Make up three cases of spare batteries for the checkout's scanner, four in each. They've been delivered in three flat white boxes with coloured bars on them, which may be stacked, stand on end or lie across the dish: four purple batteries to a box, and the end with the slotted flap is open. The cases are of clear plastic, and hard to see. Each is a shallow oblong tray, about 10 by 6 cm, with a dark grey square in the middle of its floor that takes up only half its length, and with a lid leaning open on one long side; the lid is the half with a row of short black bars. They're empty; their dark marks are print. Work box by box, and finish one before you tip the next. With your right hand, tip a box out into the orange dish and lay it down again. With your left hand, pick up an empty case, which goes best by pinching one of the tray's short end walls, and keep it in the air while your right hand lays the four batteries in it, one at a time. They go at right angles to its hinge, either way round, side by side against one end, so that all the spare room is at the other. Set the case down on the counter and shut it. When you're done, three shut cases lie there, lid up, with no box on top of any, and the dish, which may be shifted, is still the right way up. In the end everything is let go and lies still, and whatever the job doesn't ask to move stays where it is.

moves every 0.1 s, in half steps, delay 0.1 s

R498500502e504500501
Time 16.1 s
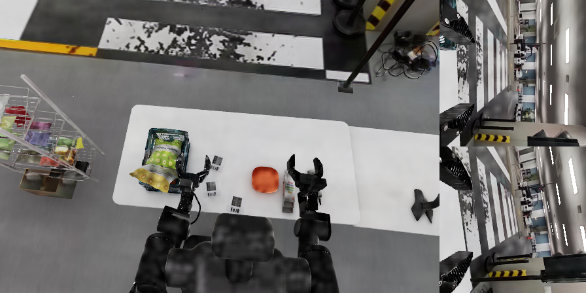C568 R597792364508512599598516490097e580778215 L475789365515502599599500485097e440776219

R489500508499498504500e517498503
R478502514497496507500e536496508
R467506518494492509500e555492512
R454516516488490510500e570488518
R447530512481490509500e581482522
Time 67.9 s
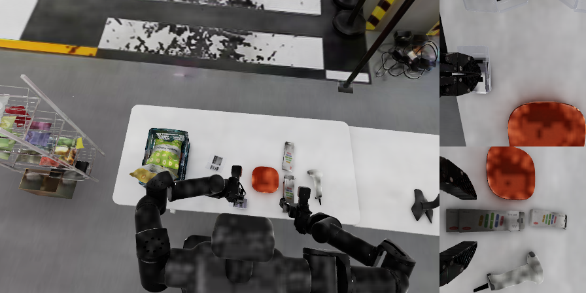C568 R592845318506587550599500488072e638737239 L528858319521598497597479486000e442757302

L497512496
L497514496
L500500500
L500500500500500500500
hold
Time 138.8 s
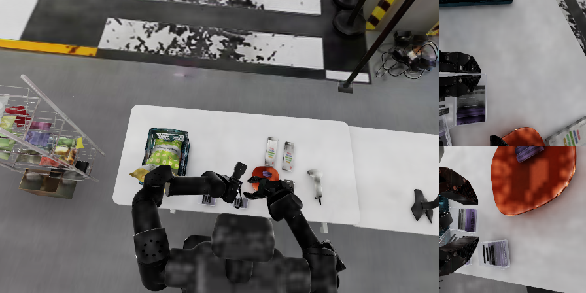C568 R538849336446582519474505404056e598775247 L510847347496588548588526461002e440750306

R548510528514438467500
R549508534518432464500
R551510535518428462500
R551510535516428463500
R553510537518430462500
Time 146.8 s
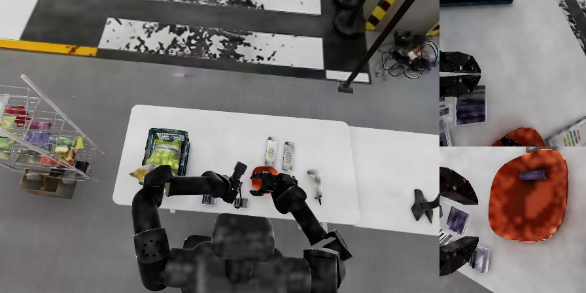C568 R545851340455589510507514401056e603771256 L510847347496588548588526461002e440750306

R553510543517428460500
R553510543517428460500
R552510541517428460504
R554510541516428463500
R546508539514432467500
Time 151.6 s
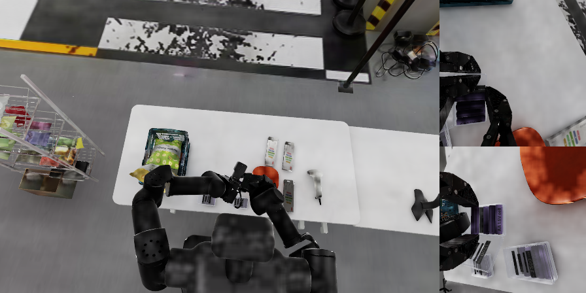C568 R517848343443578525459500409048e581780250 L510847347495588548588526461002e440750306

hold
hold
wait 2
R500500500500500500514
R500500500500500500508
R500500500500500500505
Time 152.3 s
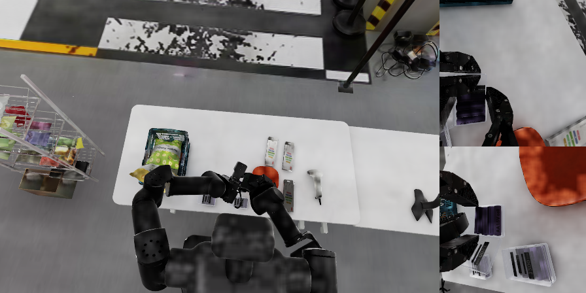C568 R517848343443579525459500409056e582780251 L510847347496588548588526461002e440750306

hold
hold
hold
R515488493
R528476487
R561482475
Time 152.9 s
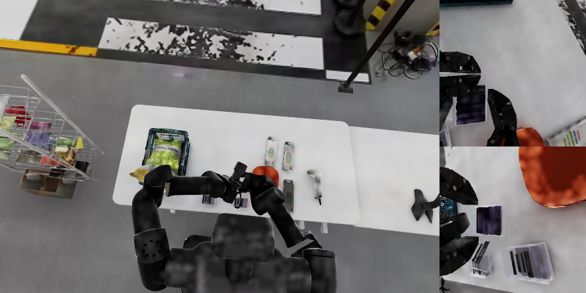C568 R520846342444579525459500409056e585779249 L510847347496588548588526461002e440750306

R583494463
R577504466
R552504474
R522500488
R509500494
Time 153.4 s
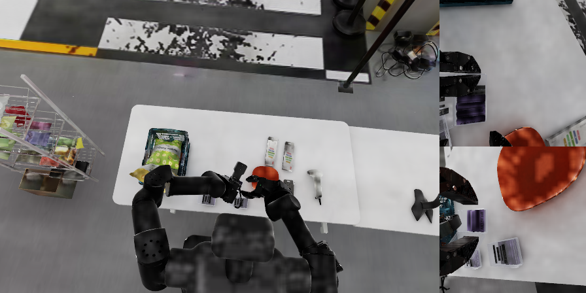C568 R535846336444579525459500409056e594778242 L510847347496588548588526461002e440750306

hold
hold
hold
R508496499499494496500 L490508502499494496498
R514492499501488492500 L480514502499490492498
R532482506501480482505 L458528504497478484498
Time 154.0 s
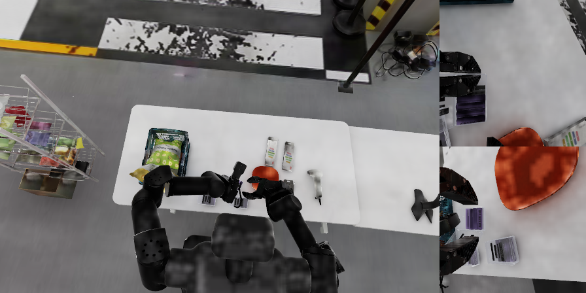C568 R536845335445580522463500407056e597776244 L509848348496588547590523464002e437751305

R541476505502472475505 L448536503494468479498
R555468510504462467509 L443542502492468479498
R562466507501456463506 L453540500492472479498
R565460511503454461509 L470536501495484483498
R567460512503454461507 L484534501497494484498
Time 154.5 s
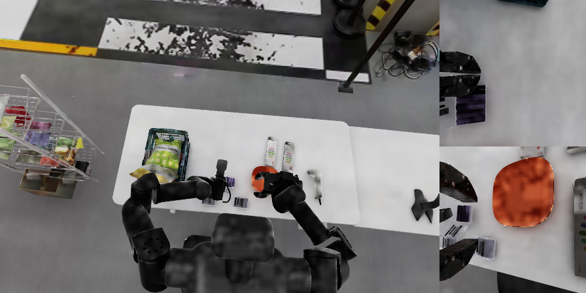C568 R550838335465594507496506400066e608768255 L499857348504591542599503485002e428754299

R565462511503454463509 L494526501501498492498
R569462510503454461507e549436558 L490522502
R558468508502460467508e542438551 L498512500500500500514
R550470509501466471505 L496506501500500500510
R534482506500476480500 L496502501500500500508
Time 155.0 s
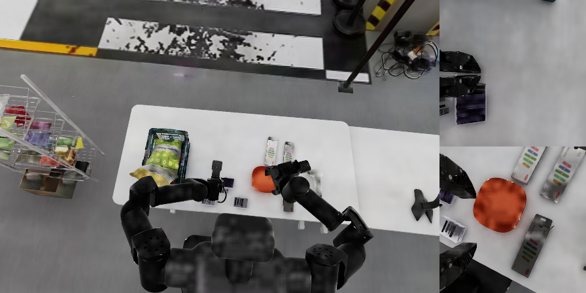C568 R566830336494600499534502406078e618756267 L498861348507591542599499485010e427756297

R521488504501484486500 L496502501
R513494502501494494500e513474516 L494502501
R504498501e513478514 L494502501
R505498503 L496502501
hold
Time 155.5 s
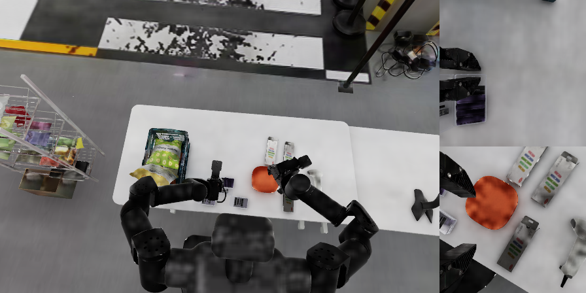C568 R569829336500600500540500408078e620752270 L498861349507591542599499485011e426755297

hold
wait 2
L500478498
L500458498
L512438486489500496500
L523432469481502493500
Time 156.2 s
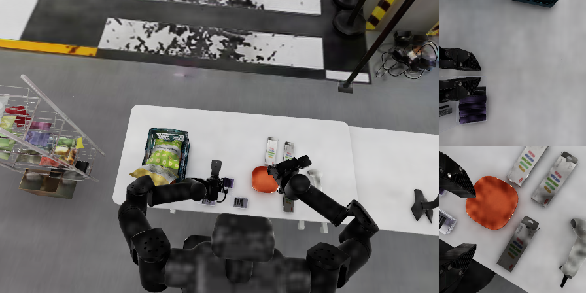C568 R569829337500600500540500408078e620752270 L497856346507592538599498486011e424753298

L537442449465504488495
L545462425452506482495
L540472430454504484490
L531478437459502487494
L518500444478502492500
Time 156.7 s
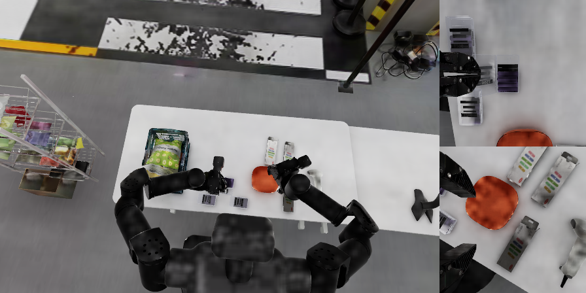C568 R569829337500600500540500408078e620752270 L507847327520598500597480487000e423749300

L503520451493502497500
L499540462
L501550484
L498554498
L498554498
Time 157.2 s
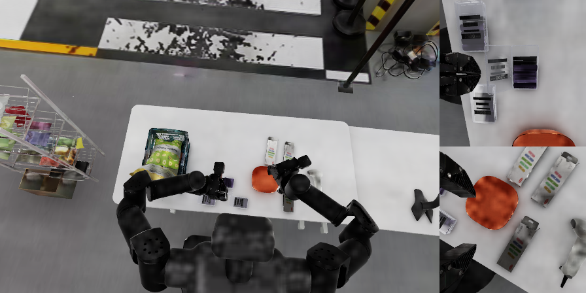C568 R569829337500600500540500408078e620752270 L507856322521598498597478486000e425751300

L499532506
L501510516
L504484524
L507468525
L507462529
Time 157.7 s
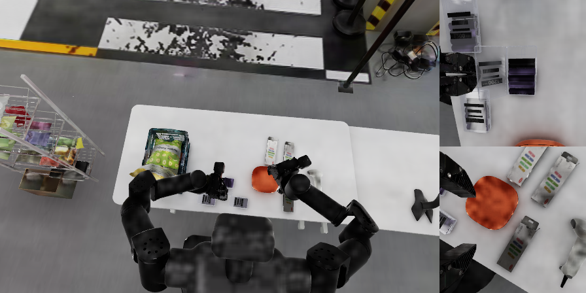C568 R569829337500600500540500408078e620752270 L507858325521598497597479486000e428752301

L507462529
L506464531
L506468533
L507478550
L511484561
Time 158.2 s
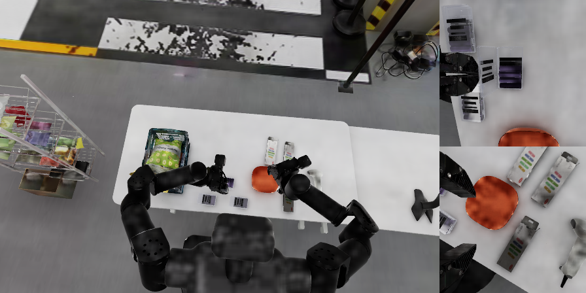C568 R569829337500600500540500408078e620752270 L509851332521598496597479486000e430748304

L510502569
L508520568
L501534551
L499536537
L499522516
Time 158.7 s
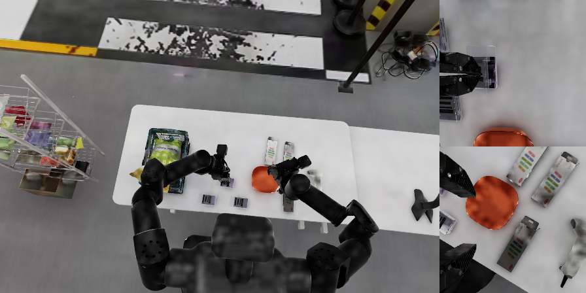C568 R569829337500600500540500408078e620752270 L511856345522598497597478486000e440747309

L497506509
L500498502
hold
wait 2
L502504502
L502510502
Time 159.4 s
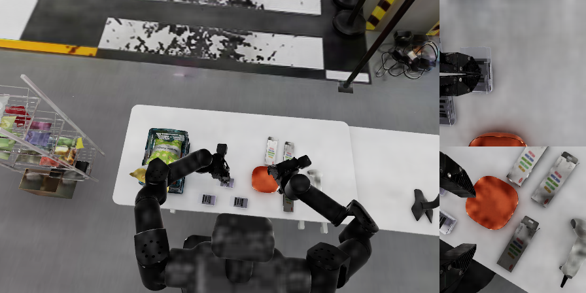C568 R569829337500600500540500408078e620752270 L511857346521598497597479486000e443748309

L498510500
L496510499
L497512496
L499514496
L499514496
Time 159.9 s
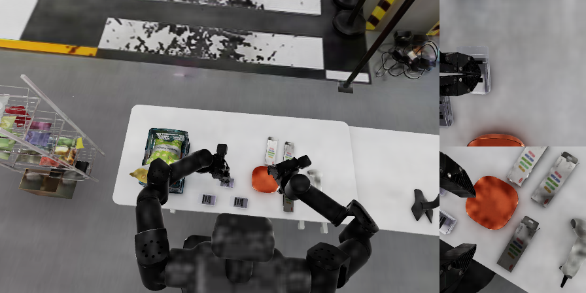C568 R569829337500600500540500408078e620752270 L511859347521598497597478486000e445748309

L500500500
L500500500
hold
hold
L498486498
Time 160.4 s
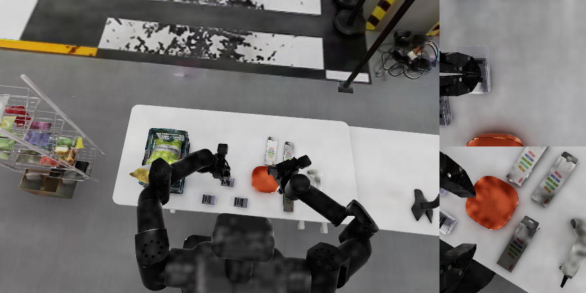C568 R569829337500600500540500408078e620752270 L512859347521598497597479486000e445748309

L498472498
L502452502
L505440503
L496420503501500496530
L489404498501500496530
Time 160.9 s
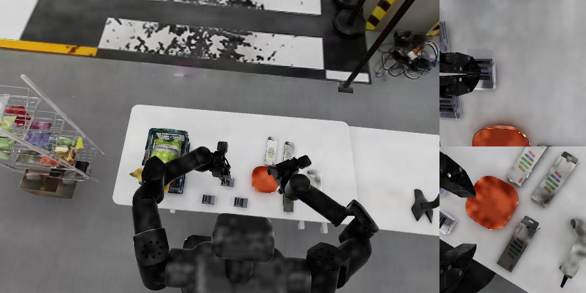C568 R569829337500600500540500408078e620752270 L510847346521598496597479486004e438744310

L479402496502500498540
L480406491502500498540
L483434495502500500540
L489458498502502498536
L496482499502500498523
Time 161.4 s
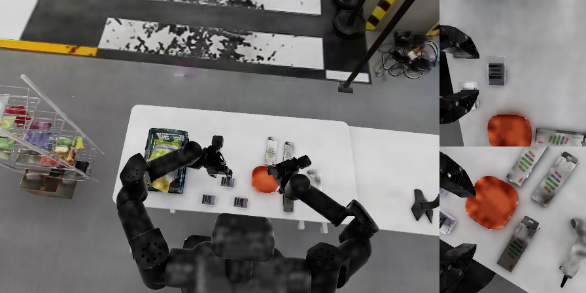C568 R569829337500600500540500408078e620752270 L505828344521598497597478486068e426738309

L498492502502500500511
hold
hold
hold
hold
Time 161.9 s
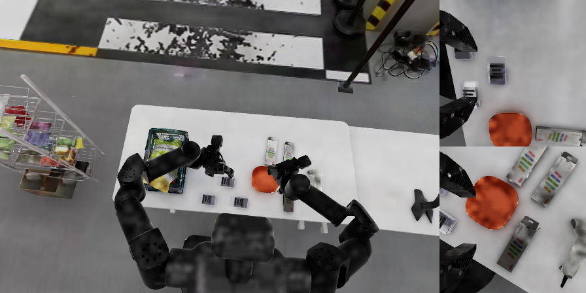C568 R569829337500600500540500408078e620752270 L505828345522598497597478486079e425737308

hold
hold
hold
hold
hold
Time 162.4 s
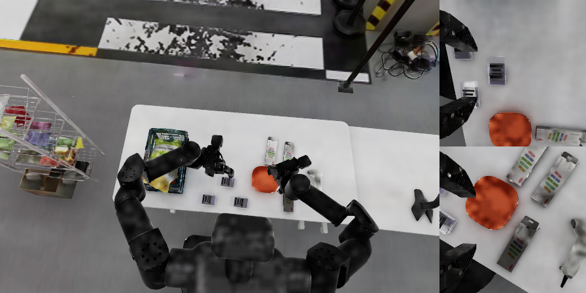C568 R569829337500600500540500408078e620752270 L505827345522598498597478486079e425737309

hold
hold
hold
hold
hold
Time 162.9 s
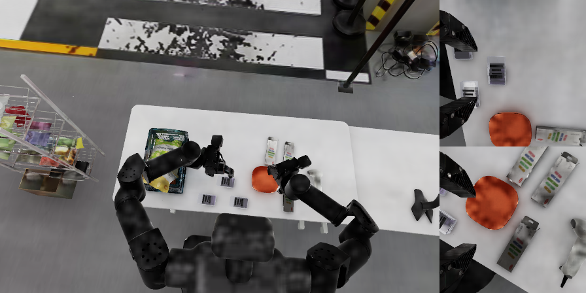C568 R569829337500600500540500408078e620752270 L505827345522598498597478486079e425737309

done
